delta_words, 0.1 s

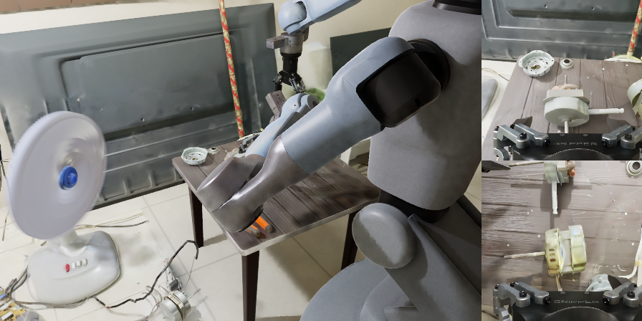R 165 592 1313, 0 100 -7, -54 6 84, 102. L 37 645 1107, -39 70 59, 83 -1 55, 103. Camera 1196, 0 53 85, 100 0 0

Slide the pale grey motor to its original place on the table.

done
